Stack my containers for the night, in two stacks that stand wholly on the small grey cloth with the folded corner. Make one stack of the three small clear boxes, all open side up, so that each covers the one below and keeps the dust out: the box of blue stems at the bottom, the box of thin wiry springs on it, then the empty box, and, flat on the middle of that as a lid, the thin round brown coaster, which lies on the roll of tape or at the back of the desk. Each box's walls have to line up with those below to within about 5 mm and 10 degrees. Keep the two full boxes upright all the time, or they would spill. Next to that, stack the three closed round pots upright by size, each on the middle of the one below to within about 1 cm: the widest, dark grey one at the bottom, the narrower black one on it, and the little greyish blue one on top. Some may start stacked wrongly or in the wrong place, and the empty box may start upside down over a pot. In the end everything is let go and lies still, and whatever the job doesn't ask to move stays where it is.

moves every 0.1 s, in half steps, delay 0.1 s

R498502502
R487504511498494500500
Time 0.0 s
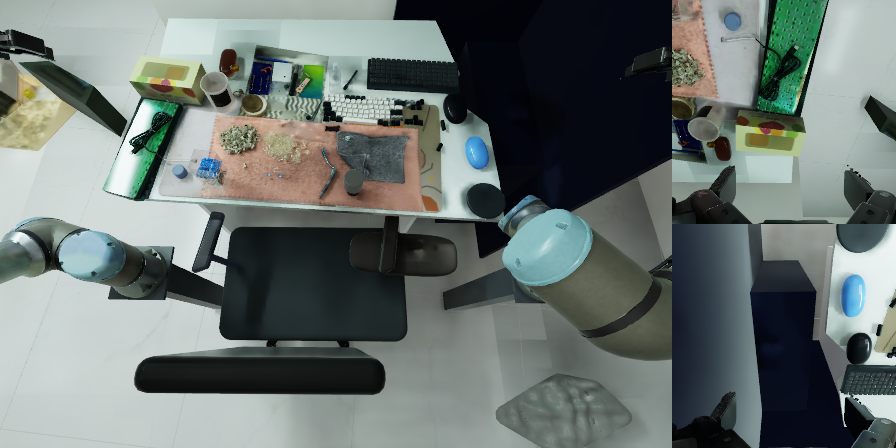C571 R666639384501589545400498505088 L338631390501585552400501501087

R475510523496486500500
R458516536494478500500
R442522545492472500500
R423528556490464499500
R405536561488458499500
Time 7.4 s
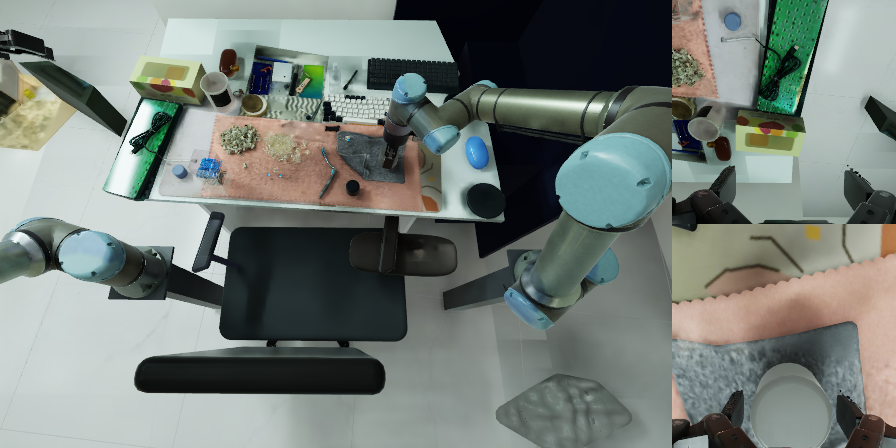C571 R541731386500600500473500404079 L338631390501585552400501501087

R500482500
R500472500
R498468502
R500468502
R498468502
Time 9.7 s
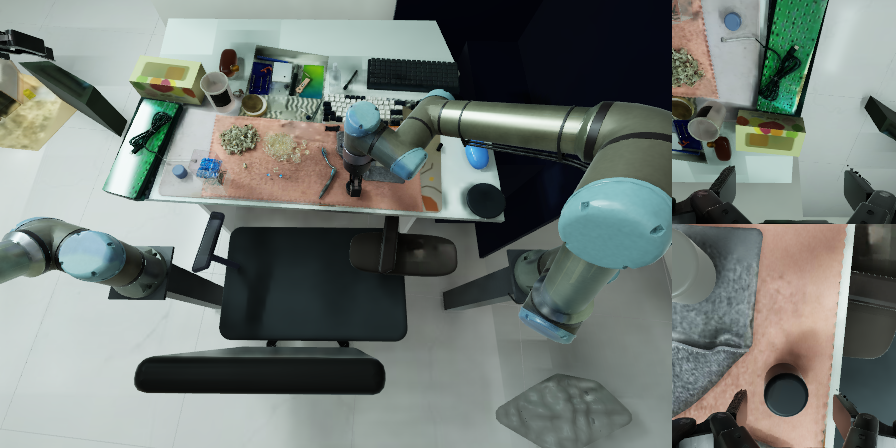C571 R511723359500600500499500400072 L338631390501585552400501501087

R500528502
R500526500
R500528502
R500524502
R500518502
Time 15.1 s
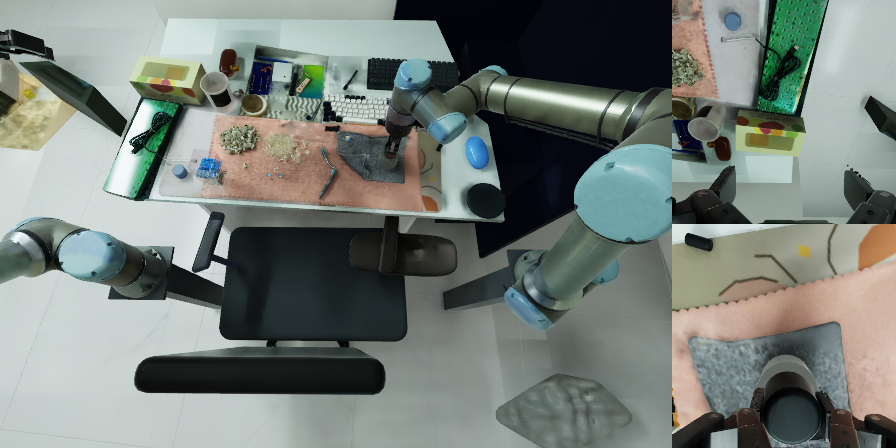C571 R541720386500600500473500404045 L338631390501585552400501501087

R502504498498500500517
R500504500498500500513
R500490500
R500478502
R500470500
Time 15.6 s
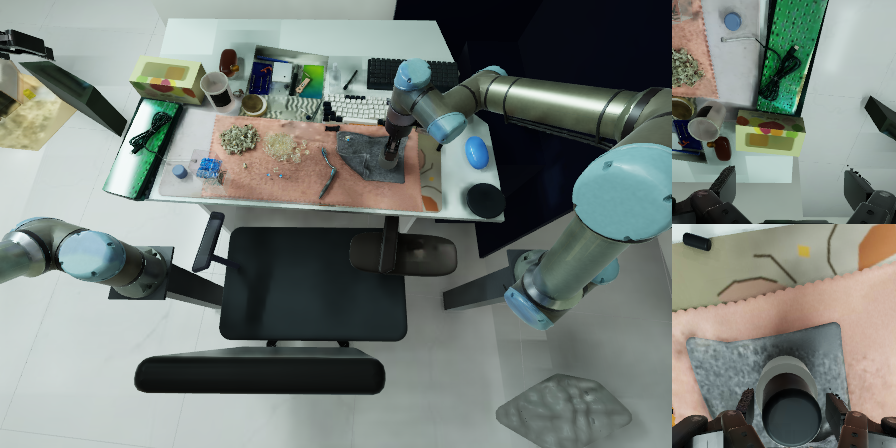C571 R541719386500600499473500404062 L338631390501585552400501501087

R500468502
R500470502
R498468502
R498470502
R498468500
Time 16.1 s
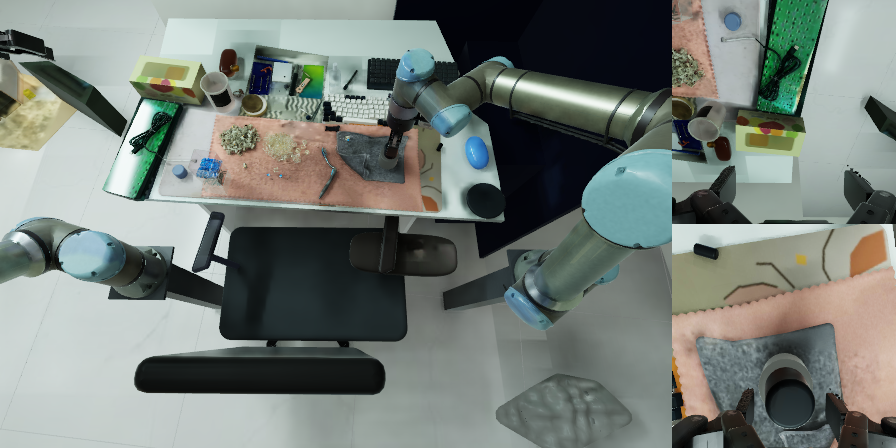C571 R541712386500600499473500404062 L338631390501585552400501501087

R500468500500500500526
R500468500502500500526
R500480502502500500525
R498490500500500500513
hold
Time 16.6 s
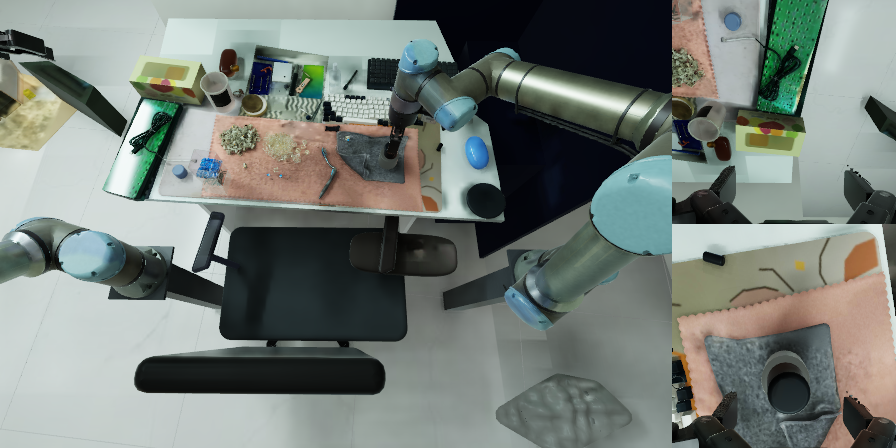C571 R541707386500600500473500404087 L338631390501585552400501501087

hold
hold
hold
R523482511500504500500
R586438534500516500500
R661384554502530502500
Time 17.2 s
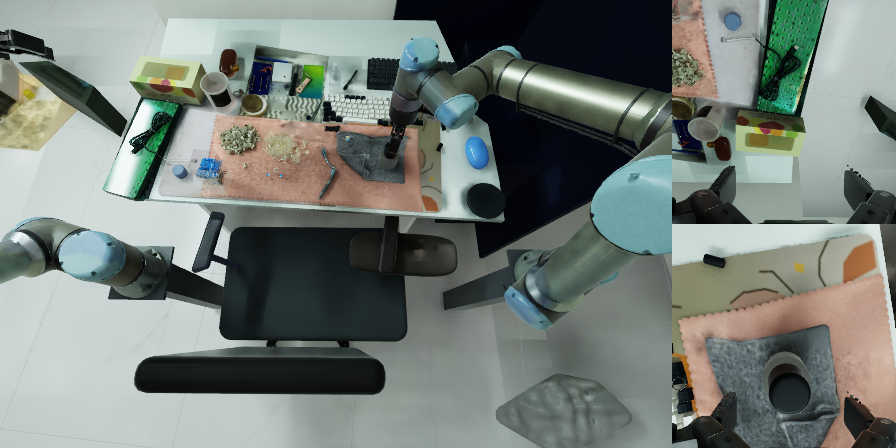C571 R546704388501600499470500405087 L338631390501585552400501501087

R706358549502540502500
R697368524500538500500
R640410505500526500500
R566458497500512500500
R518490499
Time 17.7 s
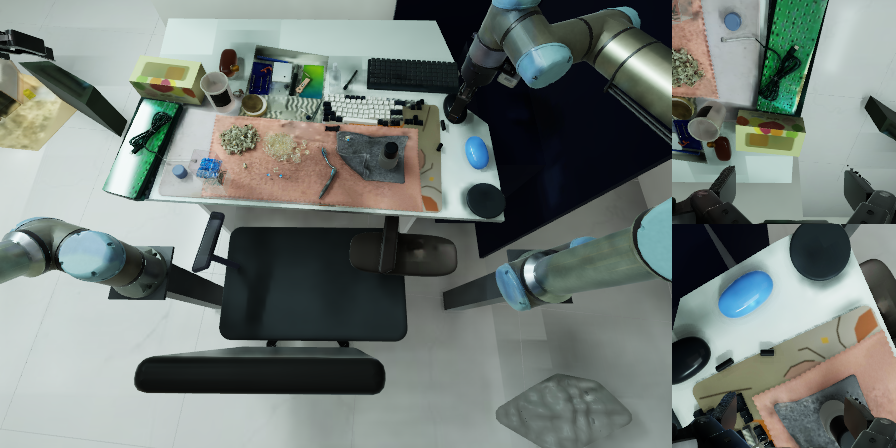C571 R582679394500600500448500415087 L338631390501585552400501501087

hold
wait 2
L513526511496500500500
L552600535484502497500
L601702551468504494500
L636792537454504494500
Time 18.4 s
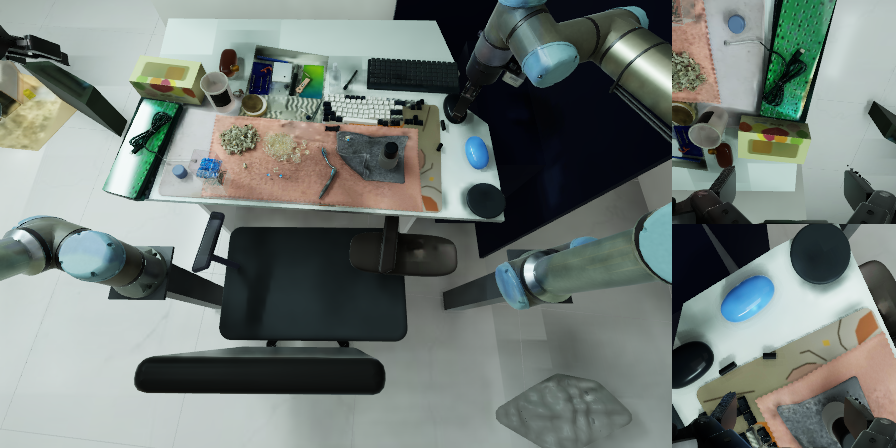C571 R582679394500600500448500415087 L347647395503590544400502502087

L591706515468502496500
L585722478464502500500
L581748440460500502500
L569718439464500504500
L540676422470498506500
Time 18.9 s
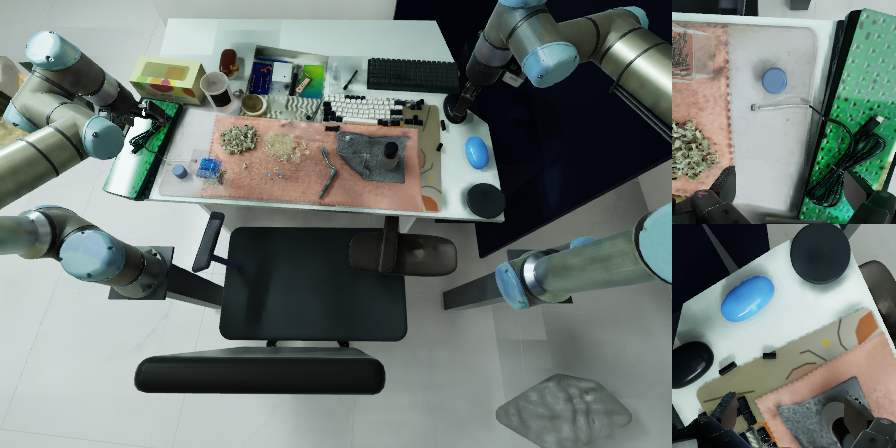C571 R582679394500600500448500415087 L369705389504599513400503502087

L522652415474500507500
L519652411472500507500
L504562458488500503500
L501514490
hold
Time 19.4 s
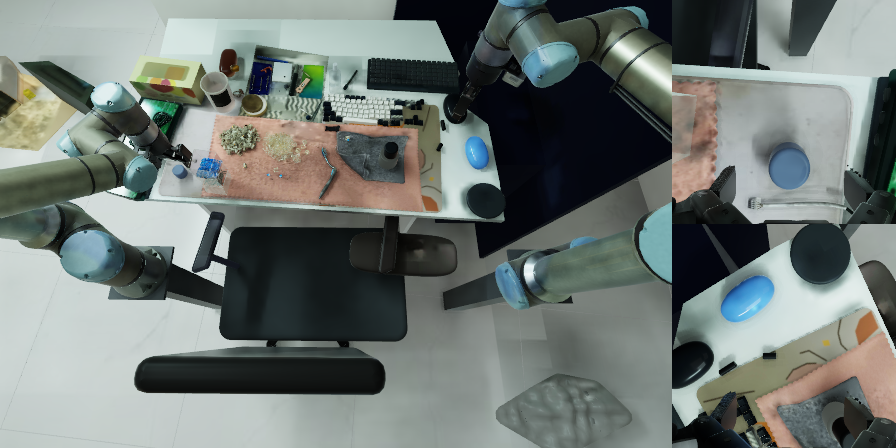C571 R582679394500600500448500415087 L371727376500600500400500502087

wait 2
L500512500
L500522500
L500520500
L500518500
L500520500
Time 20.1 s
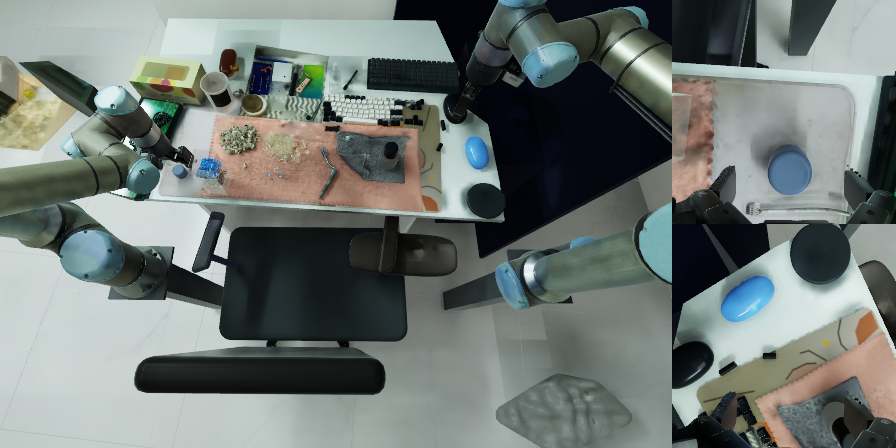C571 R582679394500600500448500415087 L372730376500600500400500502087

L498520498
L498518498
L498518500
L500520500
L500514500
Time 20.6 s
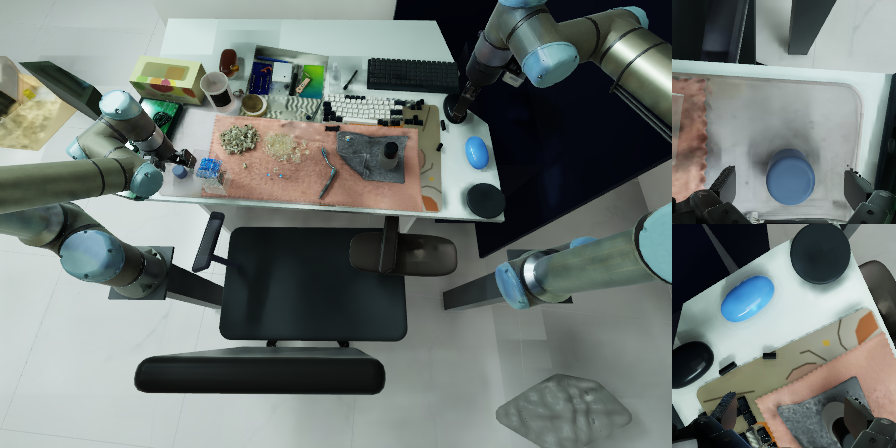C571 R582679394500600500448500415087 L371734377500600500400500502087

L500510498500500500460
L498510498500500500460
L498508498500500500460
L498504500500500500460
L500500500500500500460
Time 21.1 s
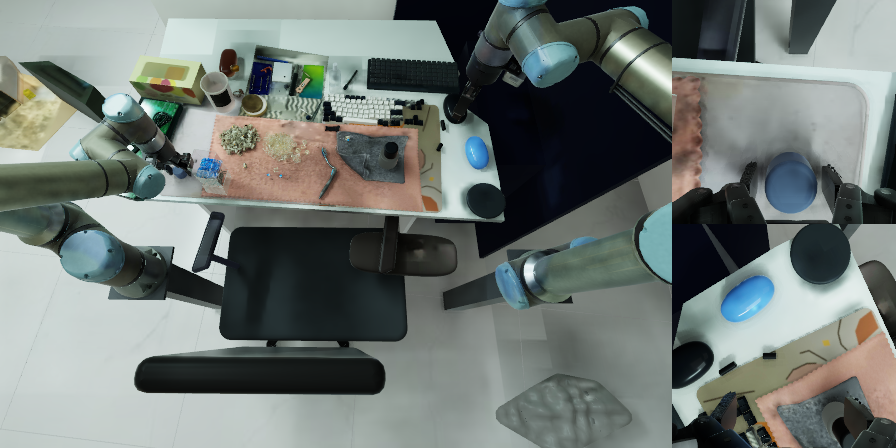C571 R582679394500600500448500415087 L371736376500600500400500502045

L500500500500500500460
L500486498500500500461
L502476500500500500461
L500464500500500500461
L500466502
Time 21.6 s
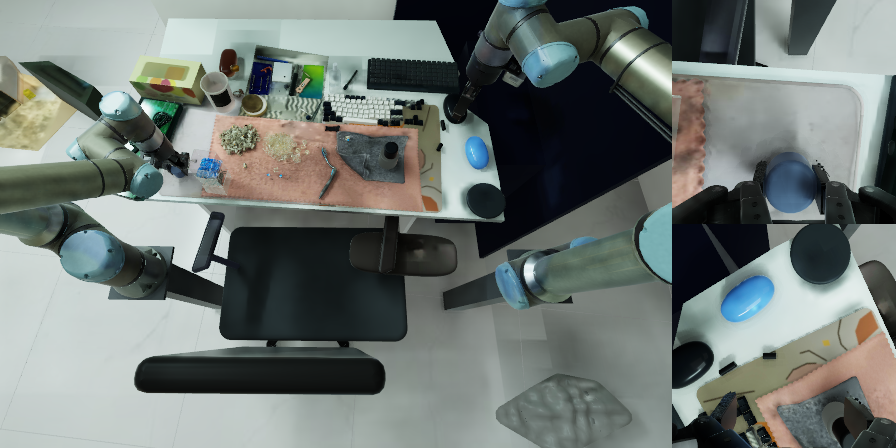C571 R582679394500600500448500415087 L371732376500600499400500502040

L500478502
L502490502
L500500500
hold
L506498504
L519492515
L540482532500504500490
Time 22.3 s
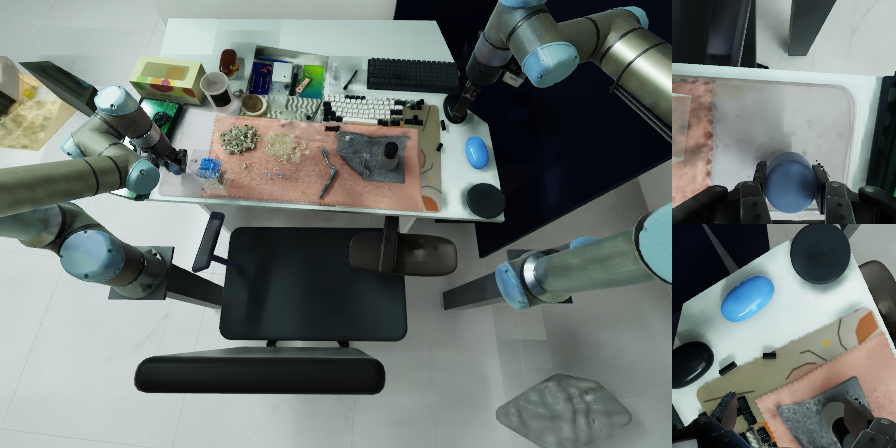C571 R582679394500600500448500415087 L372729377500600500400500502040

L564472547500506500490
L587464561500510500490
L609460570500510500490
L628456575500512500490
L648454578500512500490
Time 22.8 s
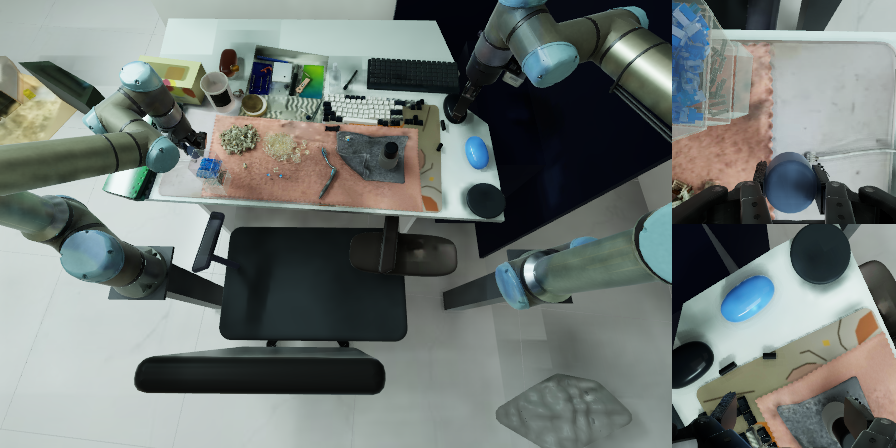C571 R582679394500600500448500415087 L393721391500600500400500509040

L666452577500514500490
L683452571500516500490
L695454562500516500490
L706458553500518500490
L714464541500518500490
